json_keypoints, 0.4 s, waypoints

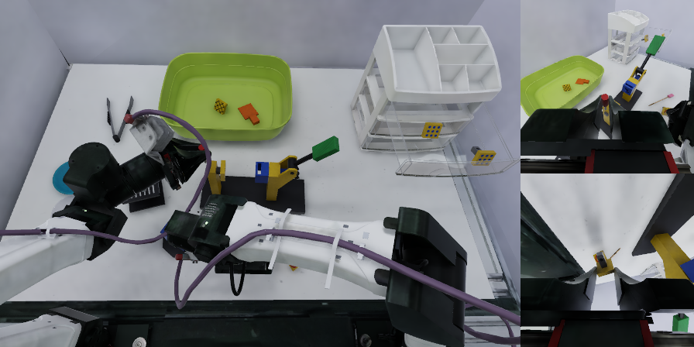R 164 -28 87, 21 -20 -96, 98 -2 22, 36. L 332 102 196, 60 -80 -2, -80 -60 0, 13. Camera -3 6 704, 49 -3 -87, -1 -100 3
{"right": {"points": [138.9, -4.3, 201.6, 136.4, -27.2, 80.5, 191.3, -28.4, 92.7]}, "left": {"points": [259.8, 197.4, 198.5, 319.1, 91.8, 196.5, 345.1, 111.4, 196.4]}}

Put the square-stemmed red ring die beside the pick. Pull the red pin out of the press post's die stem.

{"right": {"points": [134.3, 3.2, 162.3, 151.0, -19.5, 45.3, 170.5, -20.3, 49.9]}, "left": {"points": [259.9, 197.4, 198.0, 324.2, 95.6, 196.0, 340.2, 107.6, 195.9]}}
